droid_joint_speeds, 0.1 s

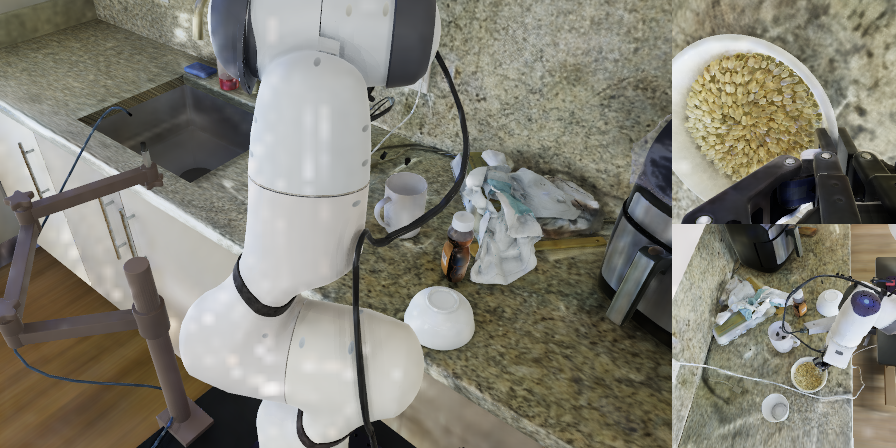R joints 28 16 9 -141 -33 172 -53, 406 356 56, 24 14 -96, -83 -48 -28, 7. Camera -265 -279 816, 59 51 -63, 65 -76 0

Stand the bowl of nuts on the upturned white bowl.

[-0.10, -0.08, 0.12, -0.03, 0.13, -0.09, -0.14, 1.00]
